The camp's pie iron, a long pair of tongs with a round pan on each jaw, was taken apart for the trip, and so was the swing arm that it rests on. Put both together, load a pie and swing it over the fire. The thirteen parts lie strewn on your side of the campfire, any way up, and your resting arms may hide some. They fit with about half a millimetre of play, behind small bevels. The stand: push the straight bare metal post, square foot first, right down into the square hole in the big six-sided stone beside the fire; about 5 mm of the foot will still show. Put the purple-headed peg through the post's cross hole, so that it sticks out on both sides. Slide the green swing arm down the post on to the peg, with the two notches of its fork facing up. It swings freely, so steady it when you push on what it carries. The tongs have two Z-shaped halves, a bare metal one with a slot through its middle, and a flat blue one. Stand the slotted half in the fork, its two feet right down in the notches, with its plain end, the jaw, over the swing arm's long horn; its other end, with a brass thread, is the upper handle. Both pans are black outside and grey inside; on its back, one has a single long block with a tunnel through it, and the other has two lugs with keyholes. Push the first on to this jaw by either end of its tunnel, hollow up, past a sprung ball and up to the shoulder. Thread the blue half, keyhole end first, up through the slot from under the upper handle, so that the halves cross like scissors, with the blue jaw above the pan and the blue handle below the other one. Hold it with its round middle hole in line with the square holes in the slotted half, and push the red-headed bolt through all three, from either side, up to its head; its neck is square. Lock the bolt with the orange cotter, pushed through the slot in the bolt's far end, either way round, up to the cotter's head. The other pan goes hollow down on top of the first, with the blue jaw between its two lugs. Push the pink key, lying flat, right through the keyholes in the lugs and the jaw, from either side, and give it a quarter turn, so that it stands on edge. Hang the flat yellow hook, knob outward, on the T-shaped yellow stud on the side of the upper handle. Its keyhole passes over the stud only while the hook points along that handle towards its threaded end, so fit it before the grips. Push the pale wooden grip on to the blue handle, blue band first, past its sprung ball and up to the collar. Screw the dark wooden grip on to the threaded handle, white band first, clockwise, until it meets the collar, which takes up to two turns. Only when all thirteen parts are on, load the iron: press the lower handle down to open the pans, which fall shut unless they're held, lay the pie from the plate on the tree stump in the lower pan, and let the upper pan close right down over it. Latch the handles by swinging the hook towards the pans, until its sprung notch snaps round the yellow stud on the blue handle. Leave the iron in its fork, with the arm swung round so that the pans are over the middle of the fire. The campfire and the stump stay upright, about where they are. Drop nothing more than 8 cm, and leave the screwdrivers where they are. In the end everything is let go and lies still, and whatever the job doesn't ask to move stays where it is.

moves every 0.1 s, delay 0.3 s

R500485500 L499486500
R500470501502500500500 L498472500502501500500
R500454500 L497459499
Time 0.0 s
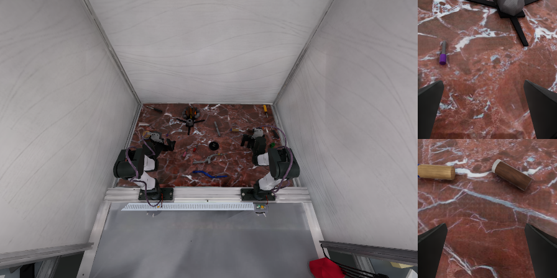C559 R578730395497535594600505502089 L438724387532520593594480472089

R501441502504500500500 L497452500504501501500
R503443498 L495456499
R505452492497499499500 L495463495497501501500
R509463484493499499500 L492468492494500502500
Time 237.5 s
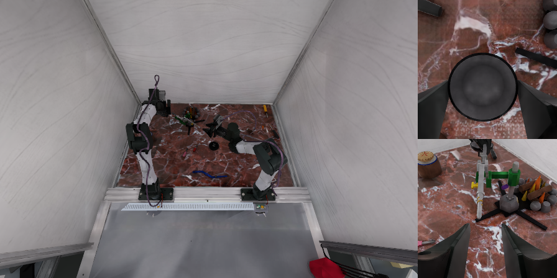C559 R498695396416500554554497584036 L427715439506577564600495496072

R495506497 L503462508511499501490
R495506497 L503462508511499501490
R495506498 L503463508510499501490
R497504499 L502467506509499501490
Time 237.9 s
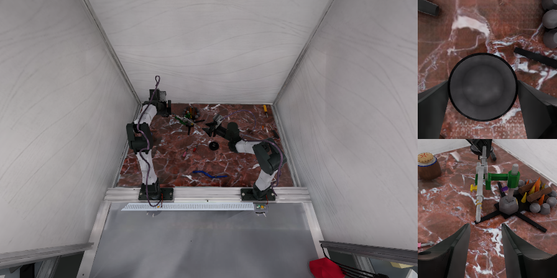C559 R498695397416499554554497584036 L428715439506576564600495496072

L501476505507499500490
L499488504504499500490
R501498501 L498499503
R501498501 L498506501
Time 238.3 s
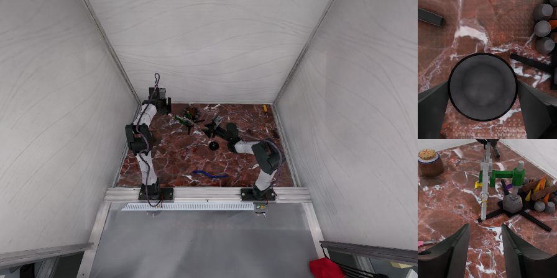C559 R496697396415501553553497585036 L429707440505572570600496496072

L499506501
L500507500
L500506500
L500506501
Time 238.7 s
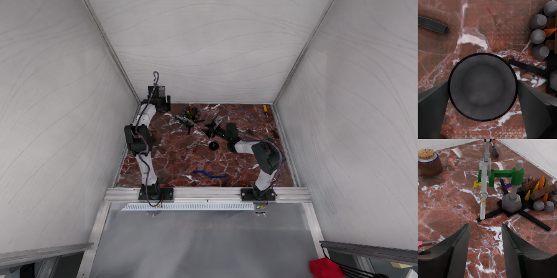C559 R497697396415501553553497585036 L429704441505569572600496497072

L500506500
L500506500
L500506500
L500505500
L500505500
L500505500
L500505500
L501504500
L501503500
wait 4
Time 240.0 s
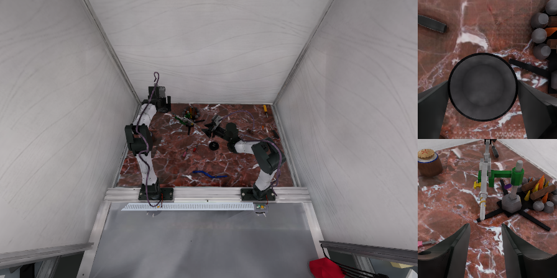C559 R497697396415501553553497585036 L429705441505570571600496497072

R497507499502500503507
R494515497504501505507
R488512502508501508505
R485512503508501509500
R485503503509501509500
R488495503507501507500
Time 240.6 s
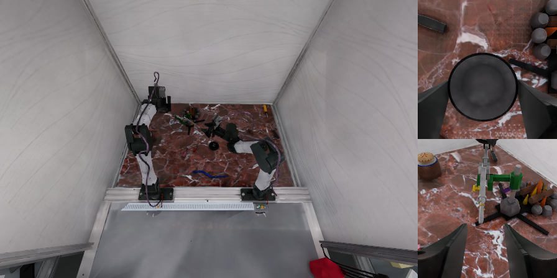C559 R495698397416497554554495584042 L429705441505570571600496497072

R489490504505501506500
R489492504502500504500
R491499503
R491505502
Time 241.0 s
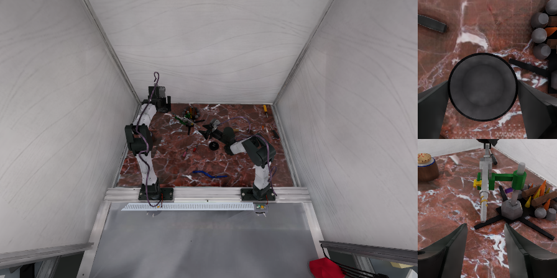C559 R492702398416492553554493584042 L429705441505570571600496497072

R491507501
R489506502
R490506501
R493509500497500500500
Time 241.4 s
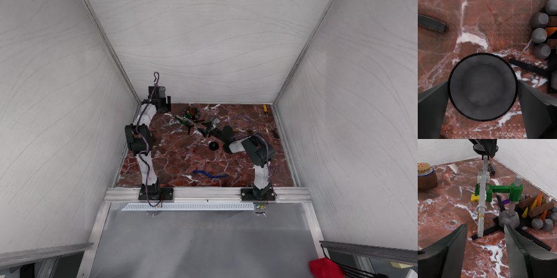C559 R491699400416488553554492584042 L429705441505570571600496497072

R495512498496501499500
R496513498496501499500
R496513498496501499500
R496512498496500499500
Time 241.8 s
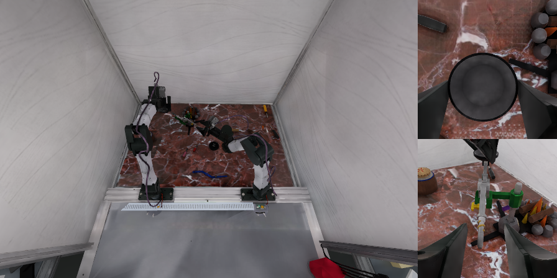C559 R489697401416486553554491584042 L429705441505570571600496497072

R497511498497500499500
R499508499
R500504499
hold
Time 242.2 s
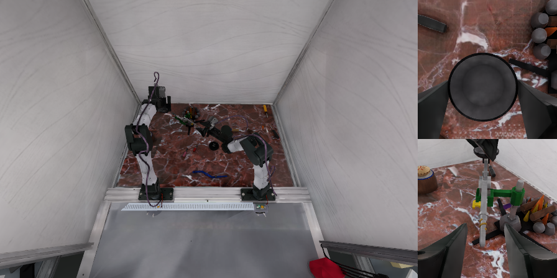C559 R488699400416488553554493584042 L429705441505570571600496497072

hold
hold
R500500499500500500460
R500501499500500500460
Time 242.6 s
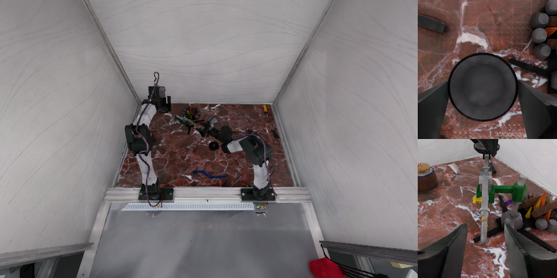C559 R488700400416489554555494584042 L429705441505570571600496497072

R500501499500500500471
R501500499500500500493
R501501499500500500493
R501501499500500500493
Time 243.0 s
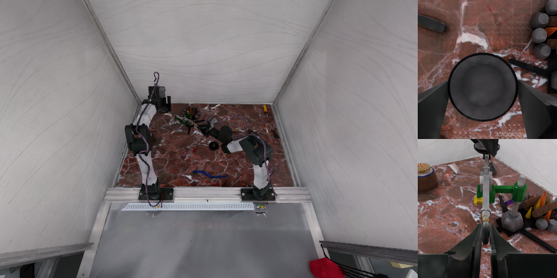C559 R488700400416489554555494584008 L429705441505570571600496497072

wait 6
L504498497501500502490
L508496495502500503490
L510494492503500504490
L513493489504500505490
L512488488506500505490
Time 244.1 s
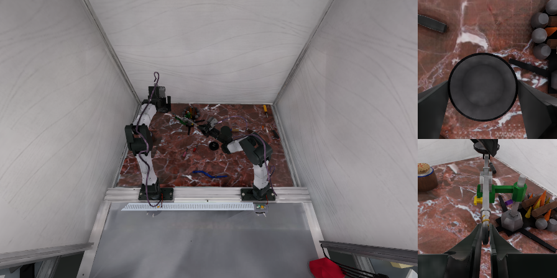C559 R488700400417489554555494583008 L429705441505570571600497497072

L509479490508499505490
L507479489507500505490
L506481491506500504490
L504483492506499504490
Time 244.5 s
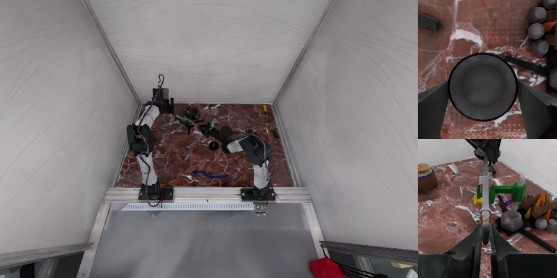C559 R488700400417488554555494583008 L433707440503570572600500496072

L502484492506499504490
L503484492506499504490
L503484493506500503490
L503485493505500502490
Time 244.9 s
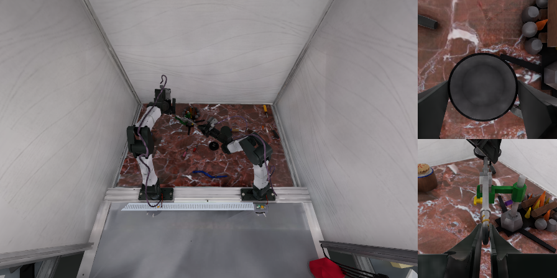C559 R488700400417488554555494583008 L436706438501568573600503496072

L503486494504501501490
L504487494504501501490
L504487494504501501490
L504487494504501501490
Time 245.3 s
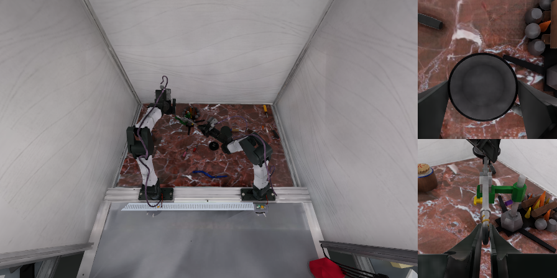C559 R488700400417488554555494583008 L435705437498567575600506498072

L504488495503502501490
L504491497
L502496500
L497503501
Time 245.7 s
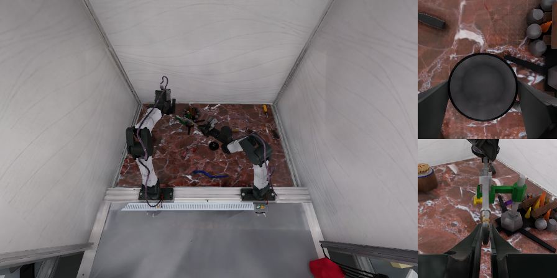C559 R488700400417488554555494583008 L435703436497565576600507498072

L495506501
L496506501
L496505501
L496504502
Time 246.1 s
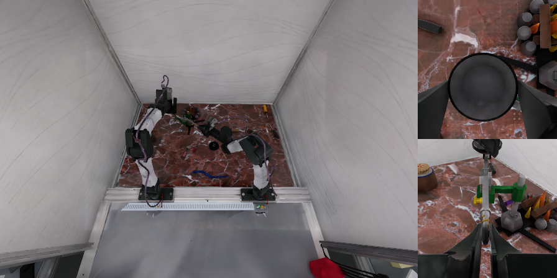C559 R488700400417488554555494583008 L438700436499563577600507496072

L496504502
L496503502
L497503502
L499503502
L501503501
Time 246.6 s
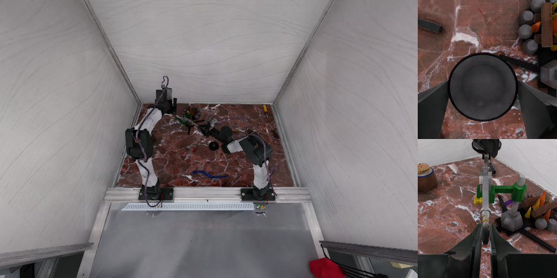C559 R488700400417489554555494583008 L438700435499564577600507495072

L501503501
L501503501
L501503501
L501503501
L501503501
L501503501
L502504499498499499490
L504505497497499499490
L506506494497499499490
L507505492496499498490
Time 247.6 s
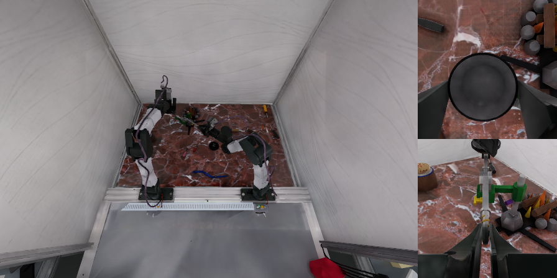C559 R488701400417489554555494583008 L437701436498564577600507496072

L508506490495498498490
L507507489494498498490
L508507490495498498490
L508507490495499499490
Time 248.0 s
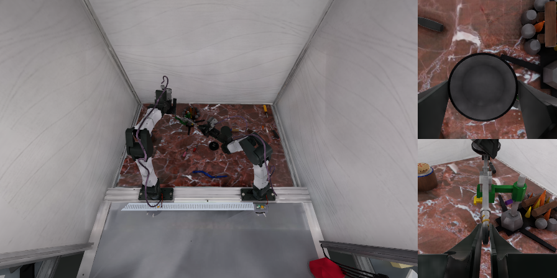C559 R488701400417489554555494583008 L437702436498564577600507496072

L511505490496499499490
L513503491498499499490
L515502491499499498490
L517503490
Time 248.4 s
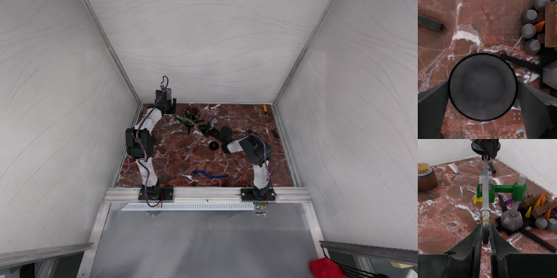C559 R488701400417489554555494583008 L437702436498564576600507497072

L518503488500500497490
L519504485499501497490
L521504483498501497490
L523504480496502497490
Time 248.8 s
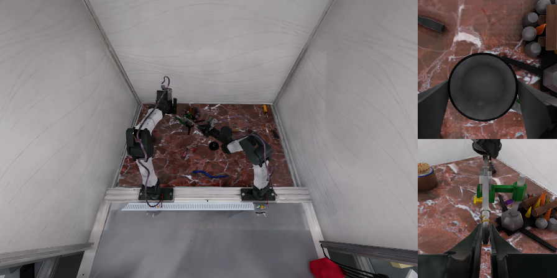C559 R488701400417489554555494583008 L437702436496563578600508499072

L522504480495503498490
L522505480495504498490
L521505480494505498490
L521505480494505497490
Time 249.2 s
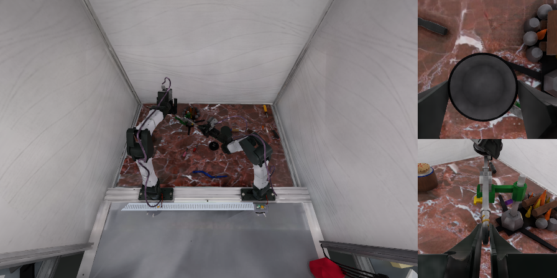C559 R488701400417489554555494583008 L437702437493560580600510501072

L520506480494505497490
L520506480494505497490
L500500500500500500490
L500500500500500500490
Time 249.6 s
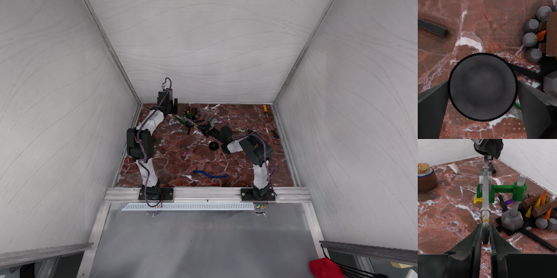C559 R488701400417489554555494583008 L438701437493559580599510502072

L500500501
hold
L496501504499501499490
L493501507498501498490
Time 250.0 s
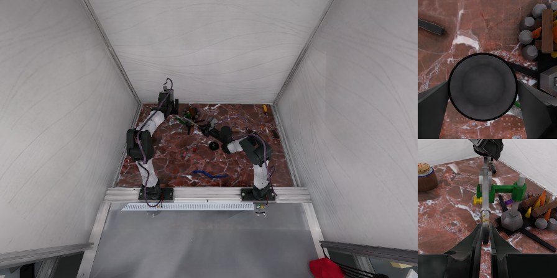C559 R488701400417489554555494583008 L440701435494559580599510500072

L491501508497502498490
L489501508496502497490
L487501509496502498490
L485499509497502498490
L483497509497501498490
L484498508
L483499508498500501490
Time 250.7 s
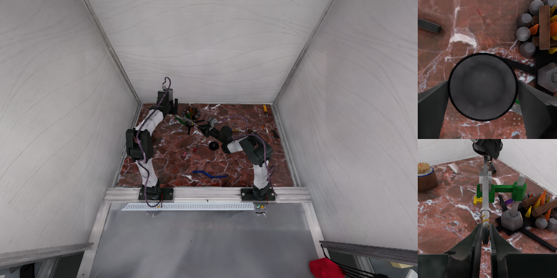C559 R488701400417489554555494583008 L439701435498562579600507498072

L484499510
L483498512
L482498513502498503490
L481498513502497503490
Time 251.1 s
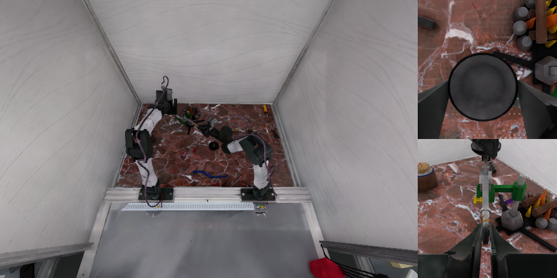C559 R488701400417489554555494583008 L440701434502565576600504494072

L481498513502497503490
L481498514502497503490
L482498513503497503490
L485497509502497502490
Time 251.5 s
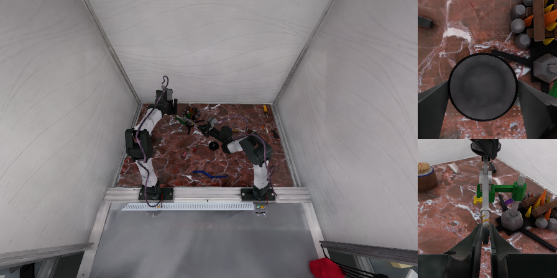C559 R488701400417489554555494583008 L440701434503566575600504493072

L491496505502498502490
L497494504503499501490
L500493503
L500493503
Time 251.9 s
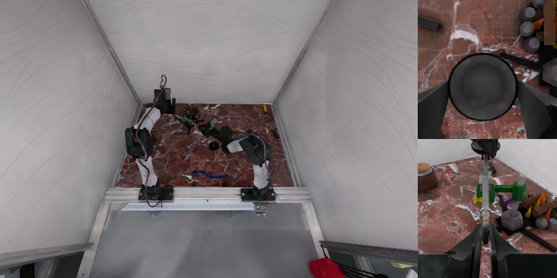C559 R488701400417489554555494583008 L436702436501566575600505495072

L501493503
L501494502
L501495502
L502496501
